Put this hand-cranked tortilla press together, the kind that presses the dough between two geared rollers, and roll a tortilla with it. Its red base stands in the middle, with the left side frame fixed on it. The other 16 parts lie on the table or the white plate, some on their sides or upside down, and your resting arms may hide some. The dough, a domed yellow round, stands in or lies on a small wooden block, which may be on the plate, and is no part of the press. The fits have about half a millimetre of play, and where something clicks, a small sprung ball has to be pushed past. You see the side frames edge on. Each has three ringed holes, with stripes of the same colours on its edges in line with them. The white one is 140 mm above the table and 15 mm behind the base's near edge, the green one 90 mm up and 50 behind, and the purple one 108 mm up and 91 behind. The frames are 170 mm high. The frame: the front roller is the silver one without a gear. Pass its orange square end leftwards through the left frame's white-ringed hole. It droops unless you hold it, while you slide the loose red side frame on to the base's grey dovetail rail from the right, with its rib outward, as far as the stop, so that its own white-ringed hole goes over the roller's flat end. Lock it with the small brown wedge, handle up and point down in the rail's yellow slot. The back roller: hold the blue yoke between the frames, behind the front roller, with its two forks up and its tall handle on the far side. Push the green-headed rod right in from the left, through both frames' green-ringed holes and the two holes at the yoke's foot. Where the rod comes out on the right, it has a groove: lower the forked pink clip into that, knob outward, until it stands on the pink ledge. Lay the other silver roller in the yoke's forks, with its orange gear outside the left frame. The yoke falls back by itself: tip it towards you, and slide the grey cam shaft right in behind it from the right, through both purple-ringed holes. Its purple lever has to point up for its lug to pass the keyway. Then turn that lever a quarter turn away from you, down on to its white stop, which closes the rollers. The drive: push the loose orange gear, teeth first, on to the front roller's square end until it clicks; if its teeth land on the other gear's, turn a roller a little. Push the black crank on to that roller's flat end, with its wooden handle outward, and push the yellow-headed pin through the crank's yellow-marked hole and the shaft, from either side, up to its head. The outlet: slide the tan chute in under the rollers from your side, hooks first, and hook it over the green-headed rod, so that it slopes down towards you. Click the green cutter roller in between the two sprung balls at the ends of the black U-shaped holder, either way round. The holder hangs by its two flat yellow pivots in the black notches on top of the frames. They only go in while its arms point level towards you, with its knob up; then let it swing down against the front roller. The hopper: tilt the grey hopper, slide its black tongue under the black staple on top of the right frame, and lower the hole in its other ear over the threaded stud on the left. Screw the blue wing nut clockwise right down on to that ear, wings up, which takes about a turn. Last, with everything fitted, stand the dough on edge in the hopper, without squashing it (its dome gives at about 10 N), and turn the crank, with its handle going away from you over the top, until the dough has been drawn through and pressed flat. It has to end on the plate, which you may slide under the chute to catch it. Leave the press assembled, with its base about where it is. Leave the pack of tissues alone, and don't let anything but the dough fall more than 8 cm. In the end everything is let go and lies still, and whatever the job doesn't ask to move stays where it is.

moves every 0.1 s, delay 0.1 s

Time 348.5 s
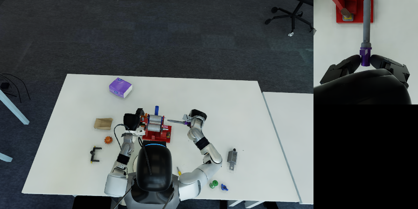C556 R550736380471596501513503599016e566708320 L484730386545562564513424564018e456737309

R497492505504498498490
R497492505504498498490
R497491505504498498490
R497491505504499498490
R497491505504499498490
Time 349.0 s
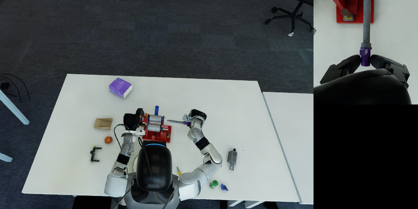C556 R550736380471596501513503599016e566709320 L484730386545562564513424564018e456737309

R497491505504499498490
R497491505504498498490
R496491505504498498490
R497493504503498498490
R497493504503499498490
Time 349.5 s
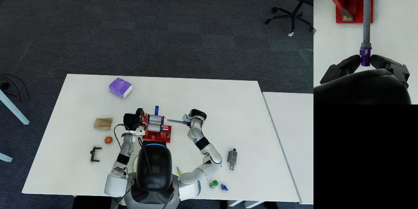C556 R550735380472596501513502599016e566708320 L484730386545562564513424564018e456737309

R497493503503499498490
R497494503502499498490
R498494503502498498490
R498494503502498498490
R499495503502499499490
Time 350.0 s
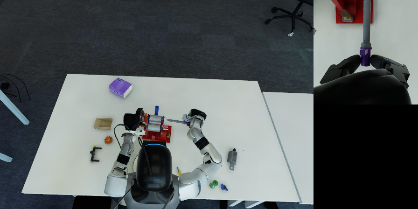C556 R549735380472596501512502599016e566708320 L484730386545562564513424564018e456737309

R499495503
R499495503
R499495503
R499495503
R499495503
R500495503
R499495503
R499495503
R499495502
R499496502
R499496502
R499496502
R499496502
R499496502
R499496502
